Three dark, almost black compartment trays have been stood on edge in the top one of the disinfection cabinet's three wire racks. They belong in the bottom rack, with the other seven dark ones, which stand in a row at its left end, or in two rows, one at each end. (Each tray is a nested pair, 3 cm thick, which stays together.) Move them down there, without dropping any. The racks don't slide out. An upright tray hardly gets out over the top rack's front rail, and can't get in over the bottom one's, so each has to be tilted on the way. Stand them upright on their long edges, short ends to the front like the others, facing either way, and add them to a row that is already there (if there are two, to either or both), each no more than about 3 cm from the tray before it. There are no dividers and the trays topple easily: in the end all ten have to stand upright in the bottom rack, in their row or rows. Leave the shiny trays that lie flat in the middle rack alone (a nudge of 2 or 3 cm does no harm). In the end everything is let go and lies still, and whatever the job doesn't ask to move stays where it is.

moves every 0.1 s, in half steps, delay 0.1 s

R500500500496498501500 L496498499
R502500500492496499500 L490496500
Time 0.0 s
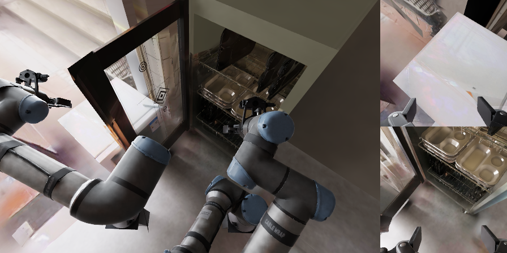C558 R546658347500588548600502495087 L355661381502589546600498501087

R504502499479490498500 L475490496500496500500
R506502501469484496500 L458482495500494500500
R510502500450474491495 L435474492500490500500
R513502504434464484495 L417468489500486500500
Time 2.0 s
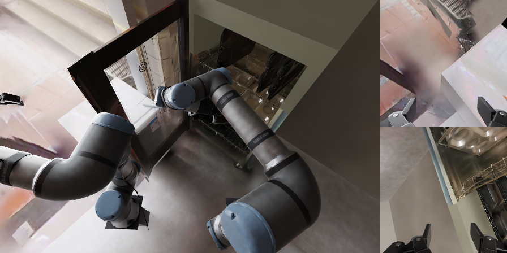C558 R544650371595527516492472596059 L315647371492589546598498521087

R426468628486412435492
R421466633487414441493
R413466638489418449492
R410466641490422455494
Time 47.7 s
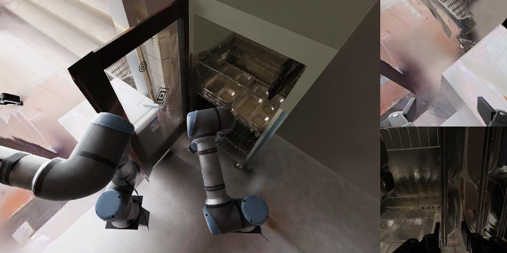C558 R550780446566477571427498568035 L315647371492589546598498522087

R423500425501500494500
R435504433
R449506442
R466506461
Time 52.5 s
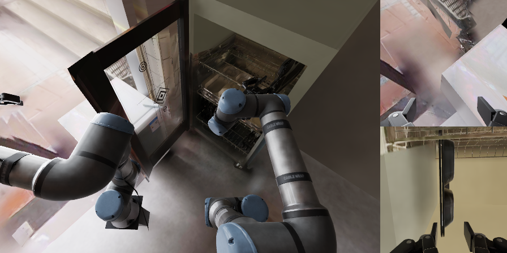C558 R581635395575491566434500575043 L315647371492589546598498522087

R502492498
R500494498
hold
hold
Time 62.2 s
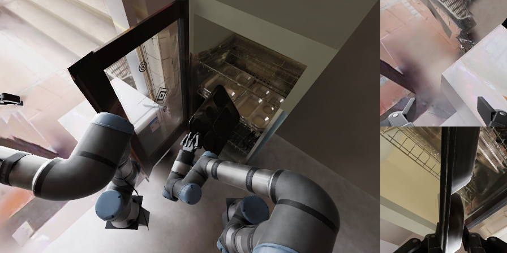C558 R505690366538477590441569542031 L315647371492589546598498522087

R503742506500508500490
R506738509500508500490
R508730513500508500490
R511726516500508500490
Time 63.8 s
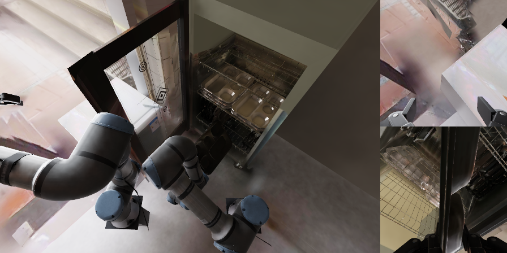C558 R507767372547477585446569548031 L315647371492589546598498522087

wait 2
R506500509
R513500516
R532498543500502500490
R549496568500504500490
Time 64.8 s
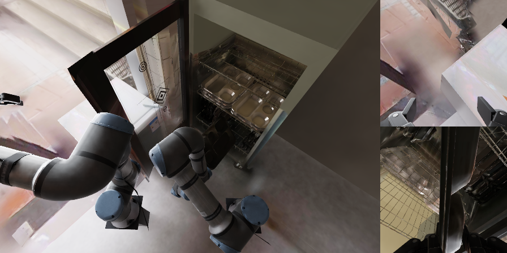C558 R517768385549477584448570549031 L315647371492589546598498522087

R624498646
R631498651500502502490
R636498652
R638498654
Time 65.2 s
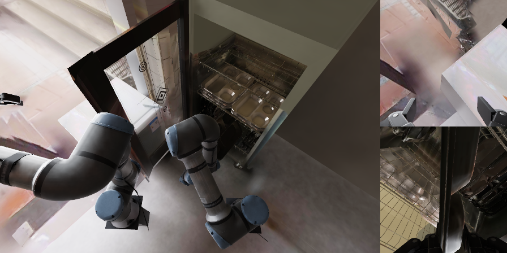C558 R532768403550477584449570550031 L315647371492589546598498522087

R638498654500502502490
R640496653
R640496653
R640496653
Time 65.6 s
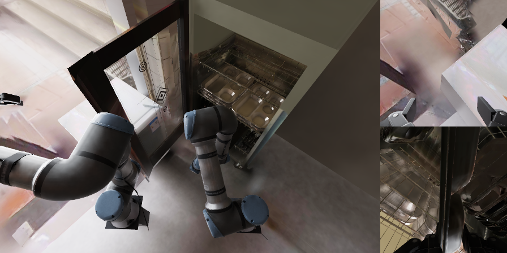C558 R548768421550477583449570550031 L315647371492589546598498522087

R630496645503502504490
R623498636507502507490
R595504607517502517490
R570510583525502528490
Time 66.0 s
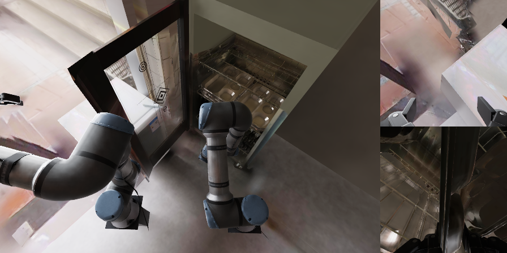C558 R563768438551477583447568552031 L315647371492589546598498522087

R544522553535502536490
R525528534541502543490
R515528518546502551490
R510524508551500554490
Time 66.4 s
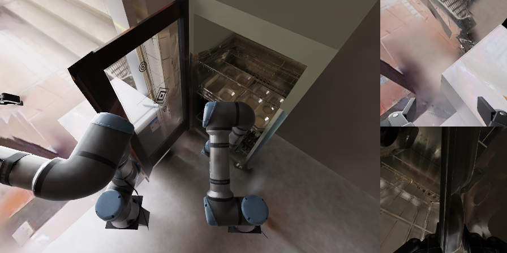C558 R569771444556474579439551560031 L315647371492589546598498522087

R506522501553500555490
R506520497555500557490
R505520495555498557490
R505522493553498555490
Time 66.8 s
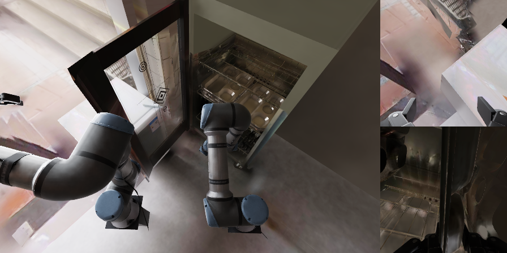C558 R570774445563471573430521568031 L315647371492589546598498522087

R505524493546498549490
R503524493538496542490
R501524494528496529490
R499524496518496521490
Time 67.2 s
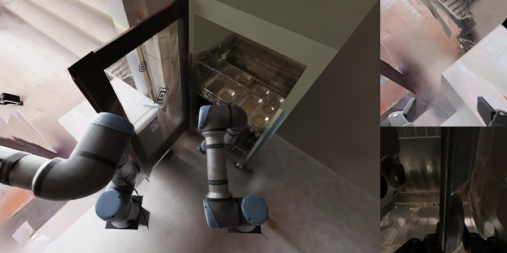C558 R570777444567471568428495569031 L315647371492589546598498522087

R497518496511496514490
R498514498506498509490
R498510498503498506490
R498506498
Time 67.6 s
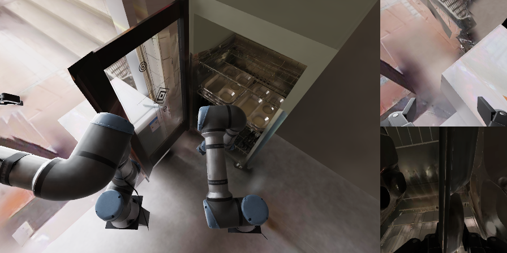C558 R570779443568472568427487568031 L315647371492589546598498522087

R498504498
hold
hold
hold
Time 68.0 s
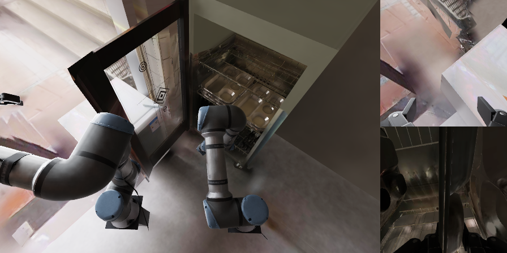C558 R570779443568472568427487567031 L315647371492589546598498522087

R498500500500500500514
hold
hold
hold
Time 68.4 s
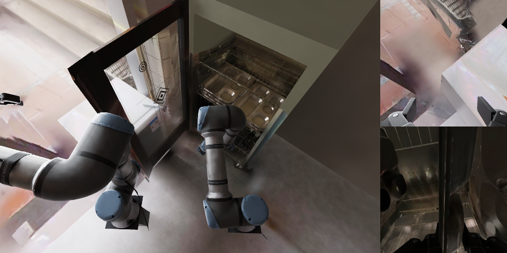C558 R570779443568473568427487567032 L315647371492589546598498522087

hold
R500500500500500500490
R500500500500500500490
R500500500500500500490
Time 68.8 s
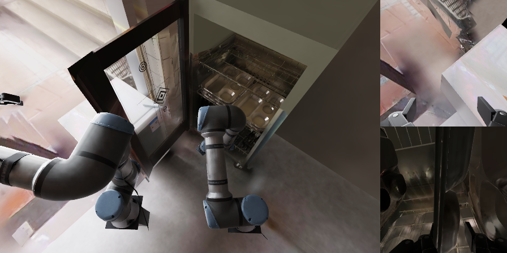C558 R570779443568472568427487567045 L315647371492589546598498522087

hold
hold
hold
hold
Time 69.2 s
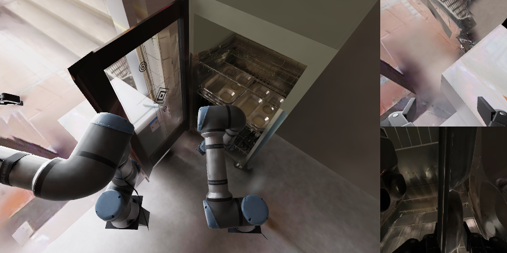C558 R570779443568472568427487567035 L315647371492589546598498522087

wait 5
R498500498
R495500497
R485502495495500497500
R476502492493500495500
R465502488491500494500
R459502487491498494500
R455502486491498494500
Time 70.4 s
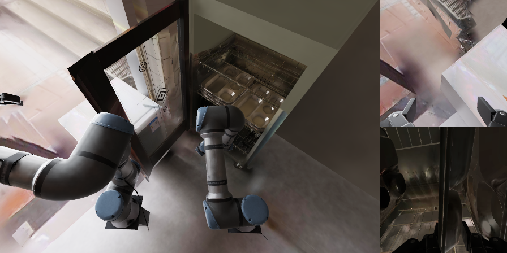C558 R567780442567473569427490568035 L315647371492589546598498522087

R451500487489498494500
R448498483489498494500
R448498481488498492500
R439498465493500493500
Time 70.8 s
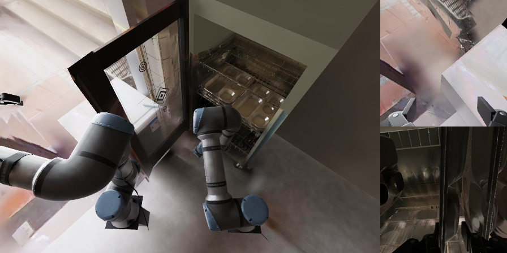C558 R561780440566475571426495567035 L315647371492589546598498522087

R432498451495500493500
R427496436
R423498427
R437500432
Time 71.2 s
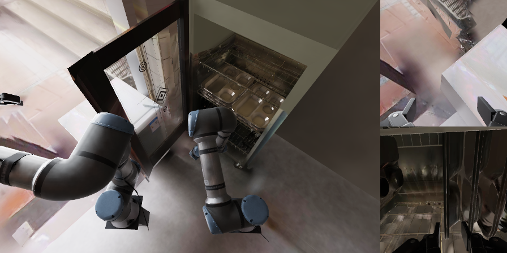C558 R553780435565474571426499567035 L315647371492589546598498522087

R449500442
R466500461
R479500475
R490500488
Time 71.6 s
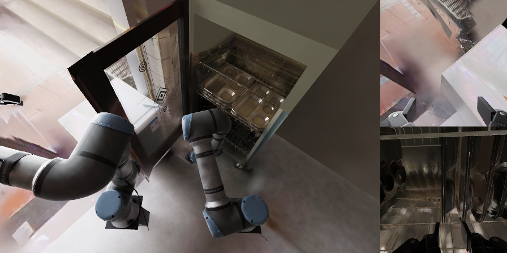C558 R547780428565474571426499567035 L315647371492589546598498522087

R495500493
R497500496
hold
hold
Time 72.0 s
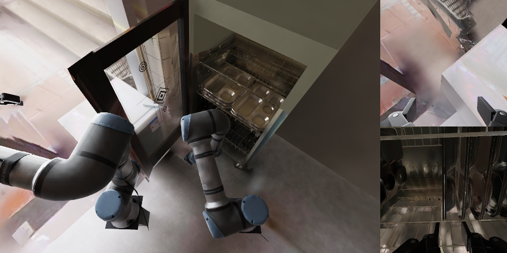C558 R546780428565474571426499567035 L315647371492589546598498522087

hold
hold
hold
hold
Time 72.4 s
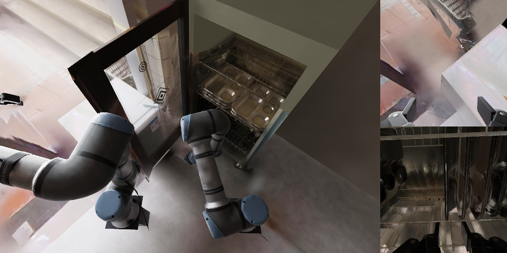C558 R546780428565474571426499567035 L315647371492589546598498522087

hold
hold
hold
hold
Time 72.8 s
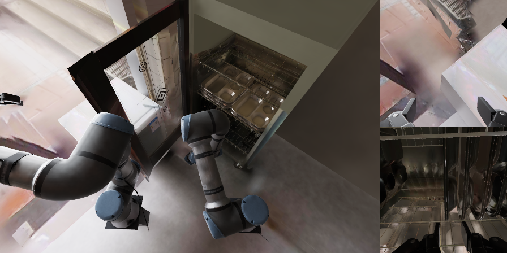C558 R546780427565474571426499567035 L315647371492589546598498522087

hold
hold
hold
hold
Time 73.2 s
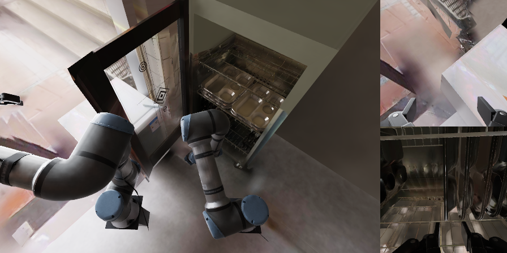C558 R546780427565474571426499567035 L315647371492589546598498522087

done
